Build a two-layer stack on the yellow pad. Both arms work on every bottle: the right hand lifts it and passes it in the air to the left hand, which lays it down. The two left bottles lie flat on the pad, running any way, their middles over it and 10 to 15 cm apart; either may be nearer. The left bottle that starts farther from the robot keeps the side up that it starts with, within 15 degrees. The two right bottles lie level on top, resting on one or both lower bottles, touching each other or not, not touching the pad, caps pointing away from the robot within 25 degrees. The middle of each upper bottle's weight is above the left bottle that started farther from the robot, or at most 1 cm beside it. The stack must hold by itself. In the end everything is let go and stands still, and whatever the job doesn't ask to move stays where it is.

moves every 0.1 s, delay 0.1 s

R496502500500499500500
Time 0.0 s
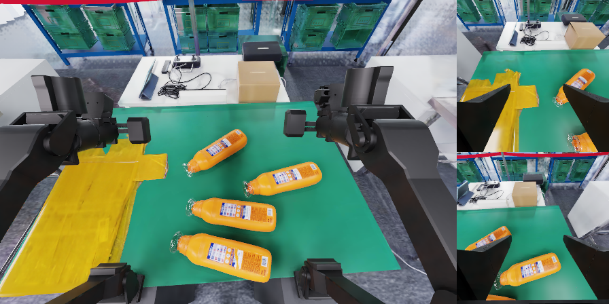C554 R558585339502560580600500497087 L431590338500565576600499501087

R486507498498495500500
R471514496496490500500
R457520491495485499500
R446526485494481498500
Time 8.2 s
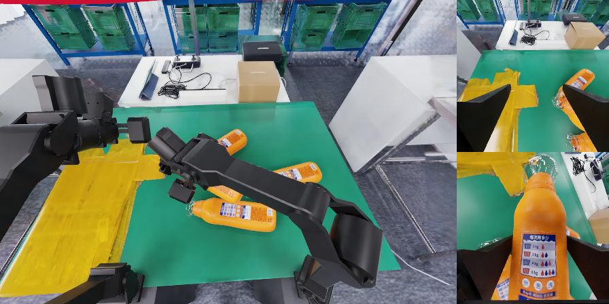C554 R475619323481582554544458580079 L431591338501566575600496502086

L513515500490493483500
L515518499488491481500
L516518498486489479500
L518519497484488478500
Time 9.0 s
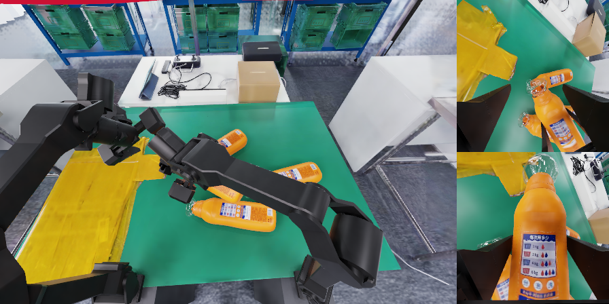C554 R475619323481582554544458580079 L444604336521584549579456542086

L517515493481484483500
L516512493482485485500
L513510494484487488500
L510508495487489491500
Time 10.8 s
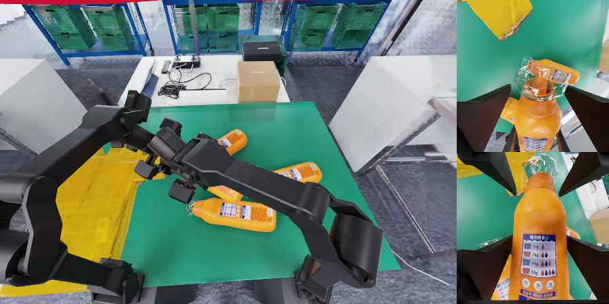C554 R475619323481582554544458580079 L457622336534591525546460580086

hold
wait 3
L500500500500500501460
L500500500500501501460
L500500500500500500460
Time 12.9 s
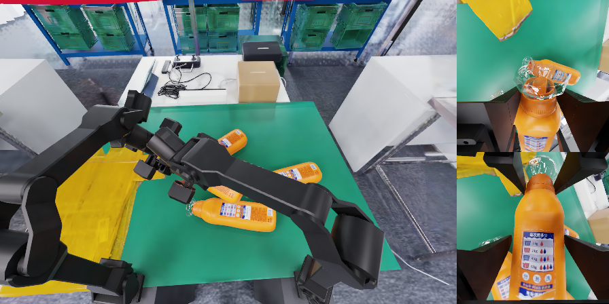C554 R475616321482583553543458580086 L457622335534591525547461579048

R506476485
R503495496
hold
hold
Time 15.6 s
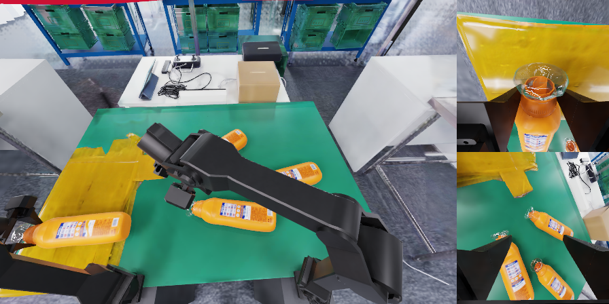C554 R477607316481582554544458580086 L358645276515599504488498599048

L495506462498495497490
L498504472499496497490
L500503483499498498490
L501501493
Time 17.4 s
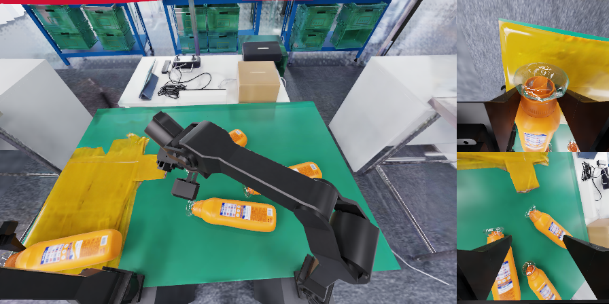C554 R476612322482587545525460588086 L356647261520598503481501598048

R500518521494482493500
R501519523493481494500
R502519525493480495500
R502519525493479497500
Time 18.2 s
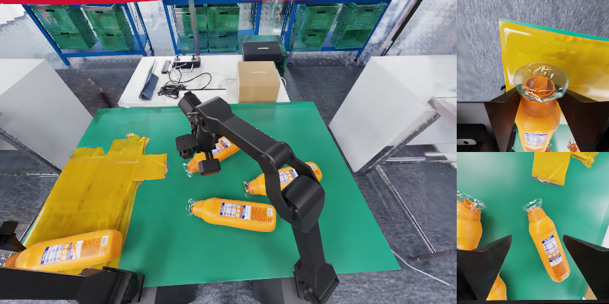C554 R479629341476596518472476593086 L356647261520598503481501598048

R509518522496482503500
R509517521497483504500
R510515519498485505500
R510514516499487505500
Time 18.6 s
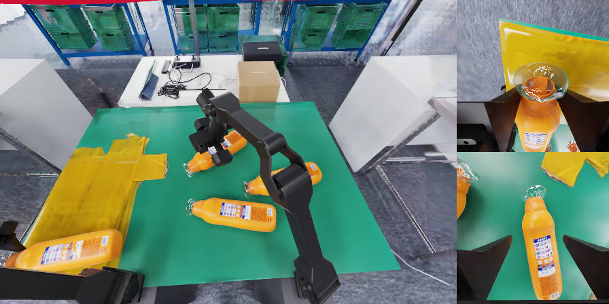C554 R483636350469595506452479585086 L356647261520598503481501598048

R508511514499489505500
R506509511500491504500
R504506508500493503500
R503503504500496502500
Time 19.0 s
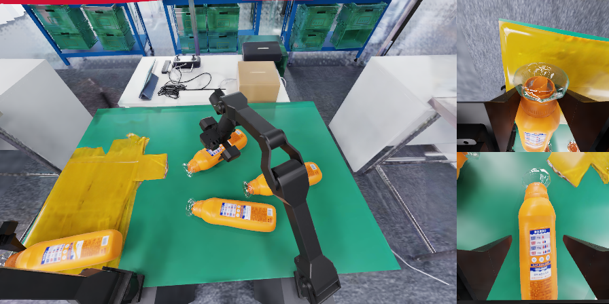C554 R487641356463593500442477578086 L356647261520598503481501598048

R501500502
hold
hold
hold
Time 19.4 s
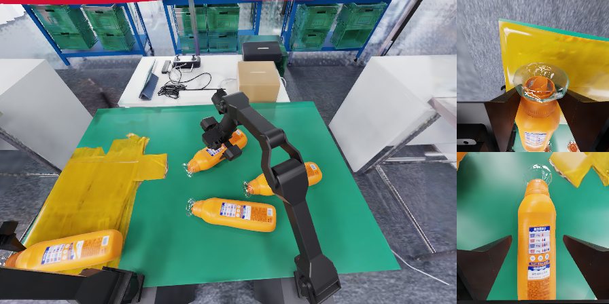C554 R487641356462592499440476576086 L356647261520598503481501598048

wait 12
R498503500 L500504500
R497508501 L499508500
R495509501 L500509500
R496509501 L500508500
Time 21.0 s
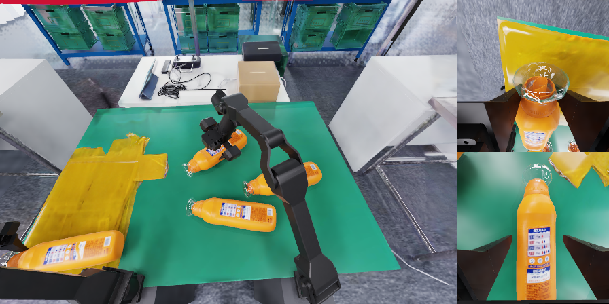C554 R486643357461592499440476576086 L356649261520598503481501598048

R496511501 L500507500
R496514501 L500506500
R495515501 L501505500
R495515500 L500505500
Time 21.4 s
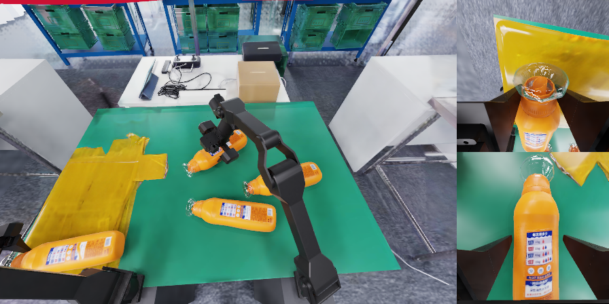C554 R484647357461592499440476576086 L356651261520598503481501598048

R496511500 L500504500
R498506500 L501504500
R499505500 L501505500
R499503500 L500504500
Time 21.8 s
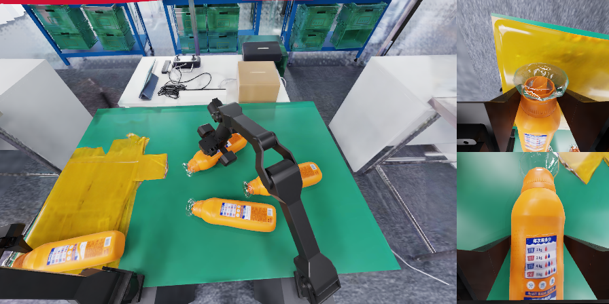C554 R483651357461592499440476576086 L356652261520598503481501598048

R500502499 L501502500
R500500500500501500460 L500501500500500500539
R500500500500501499460 L500501500500500500539
R500500500500500499460 L500501500500500500537
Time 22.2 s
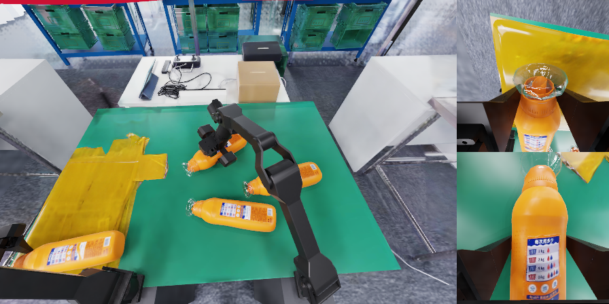C554 R483652357461592499440476576080 L356653261520598503481501598060

R500500500500500500460 L501501500500500499516
R501501500500500500460
R499500499500500500460
hold
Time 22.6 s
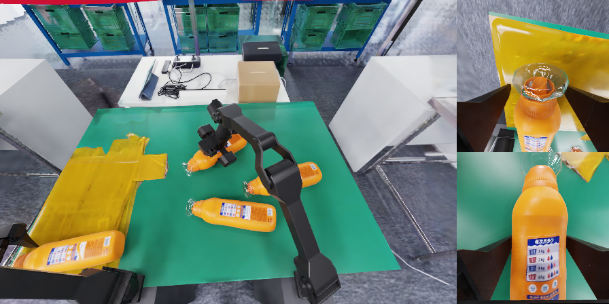C554 R483652357462592499440476577079 L356653261520598503481501598086

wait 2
R502495499 L500494500
R502489497 L500489500
R501490498 L500490500
R500492498 L500490499
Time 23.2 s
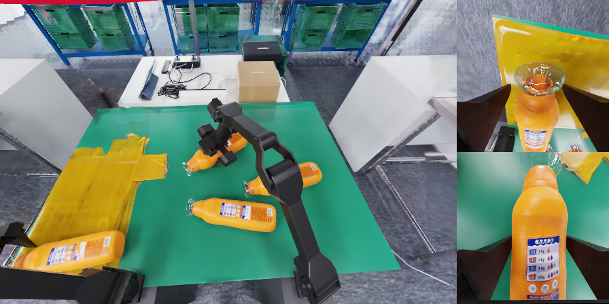C554 R483650356462593499440477577079 L356651261520598503481501598086

R502492498 L500487500
R502490497 L500485501
R502489497 L501485500
R502490497 L500485500
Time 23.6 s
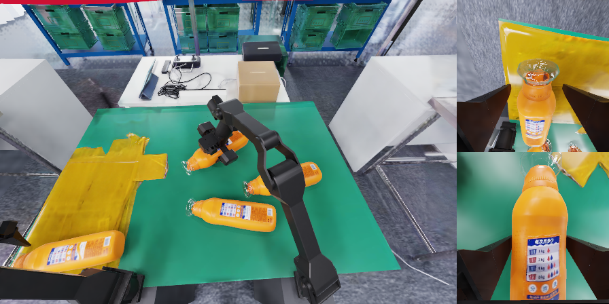C554 R484646355462593499440477577079 L356646261520598503481501598086

R502490498 L499484500
R501491497 L500485500
R501492498 L500489500
R501495500 L500495500
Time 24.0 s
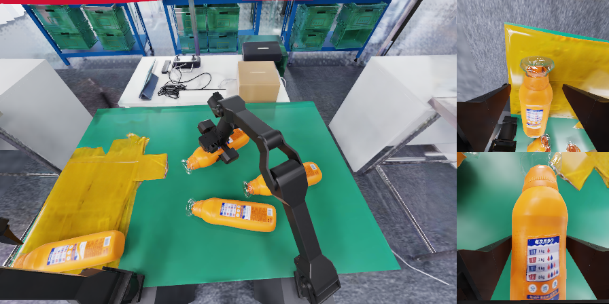C554 R485643354462593499440477577079 L356640261520598503481501598086

hold
hold
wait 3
R498496500501502500490
R495490498504506500490
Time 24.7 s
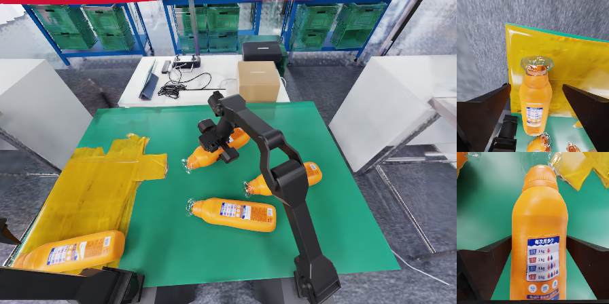C554 R485642354462593499440476577079 L355639261520598503481501598086

R491480496507512500490
R488472494510517500490
R488466492512521503490
R488464490512522506490
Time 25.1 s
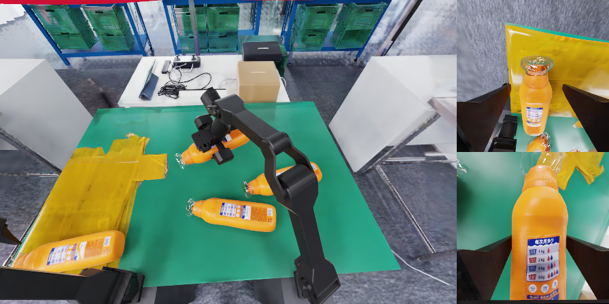C554 R481633352463592516455467583079 L355639261520598503481501598086

R491467489510520508490
R494473491508517507490
R498483494505511505490
R499493497502504502490
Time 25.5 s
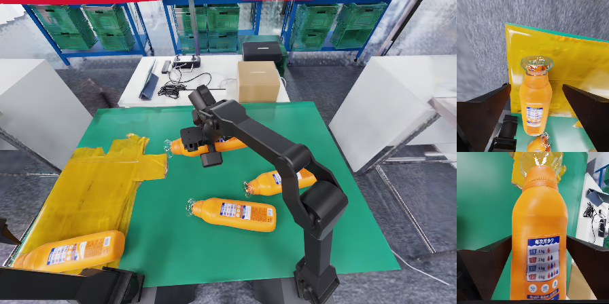C554 R477621349462585538480453586079 L355639261520598503481501598086

hold
hold
hold
R500502500
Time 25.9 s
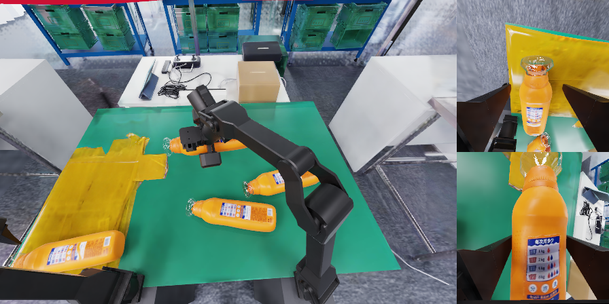C554 R477620348462584539483452586079 L356639261520598503481501598086

hold
L500500502
L500498509500500501500
L500496520499500502500
L501494530499500504500
L503493539499500504500
L507491547500500504500
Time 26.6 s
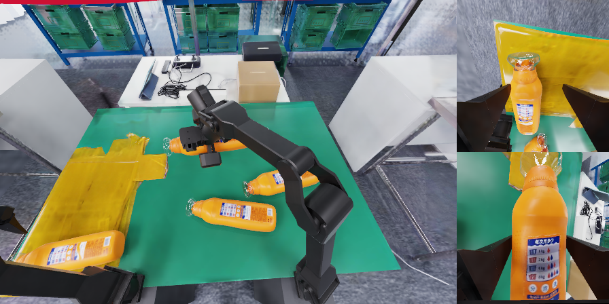C554 R477620348462584539483452586079 L356638270517598501481502598086

L512489554500500505500
L518488560500500506500
L526486565502501506500
L534486567503501505500
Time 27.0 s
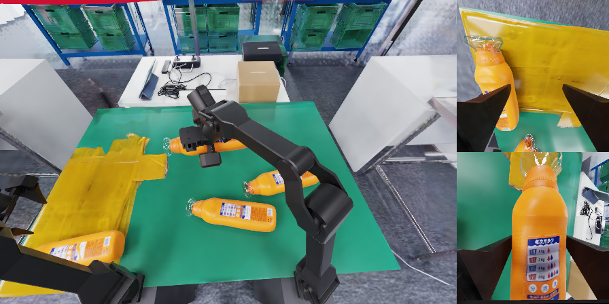C554 R477620348462584539483452586079 L362634292510599501482501598086

L543485567504500504500
L550483565505500504500
L559482561506500503500
L566482556506500502500
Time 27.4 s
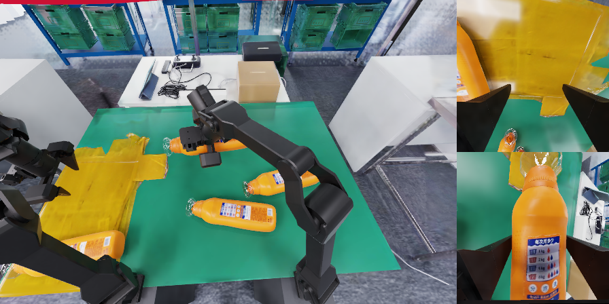C554 R477620348462584539483452586079 L380628318503600506483495598086

L572482550507501500500
L575482541507501499500
L577482533507500498500
L577483525506501497500
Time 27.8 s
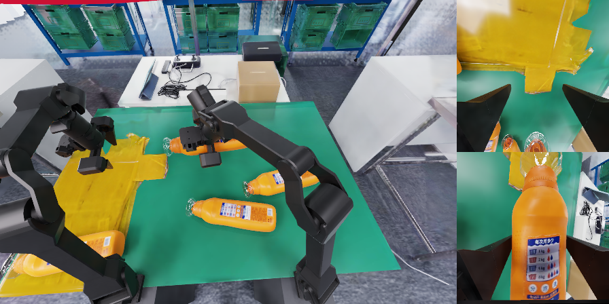C554 R477620348462584539483452586079 L409621337503599514484486598086

L574483517506500496500
L568485510505501495500
L561486505504501495500
L553488501504501496500
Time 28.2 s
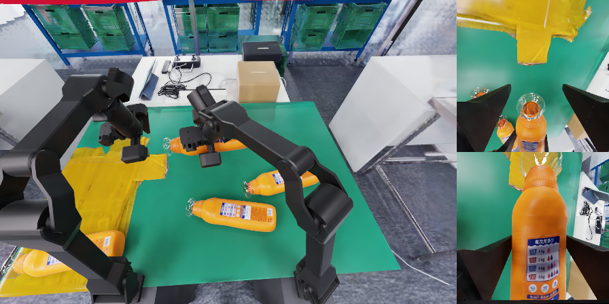C554 R477620348462584539483452586079 L438614343507597521484480597086

L543490498503500496500
L531493498502500497500
L518496499
L508498499
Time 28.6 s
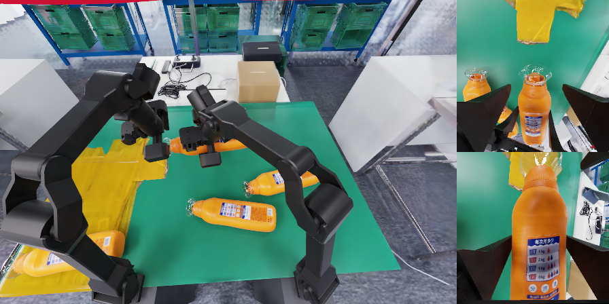C554 R477620348462584539483452586079 L454611343512596525483477596086

hold
hold
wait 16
L502511504
L504535509500498501500
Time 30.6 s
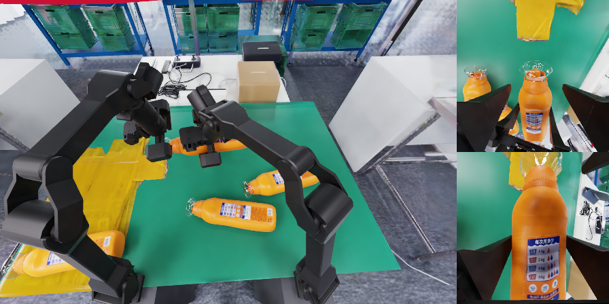C554 R477620348462584539483452586079 L455611343512596525484477596086

L505541509
L502524505
L500505502
hold
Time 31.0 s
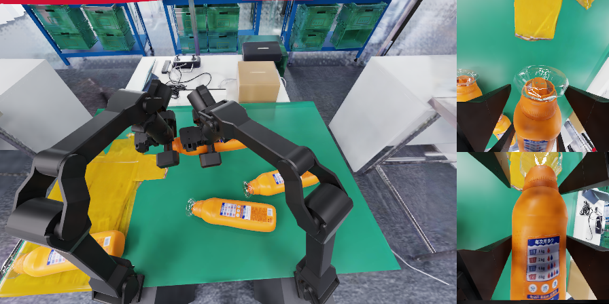C554 R477620348462584539483452586079 L456623345510596525482477596086

hold
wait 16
L500500500499500501460
L500500500499500500460
L500500500500500500460
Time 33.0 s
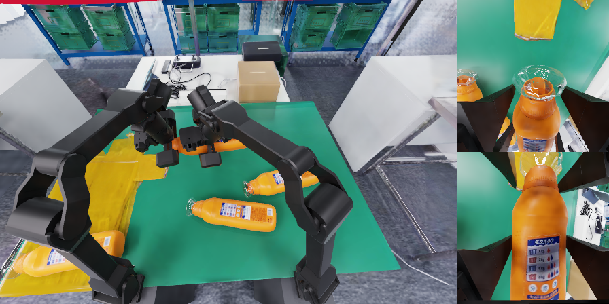C554 R477620348462584539483452586079 L456622345510596525482477596061

L499500499500500500460
L500500499500500500460
L500499500500500501460
L500500500500500500460
